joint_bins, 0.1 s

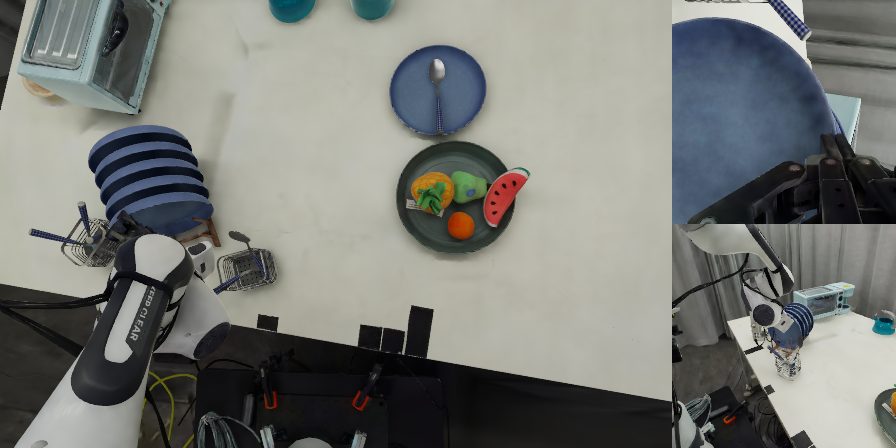R joints -11 4 36 -138 142 144 -72, 539 317 218, 62 71 -34, 18 30 94, 4. Camera 421 -205 926, 13 15 -98, -2 -99 -15

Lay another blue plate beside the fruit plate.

130 117 127 128 119 132 145 0
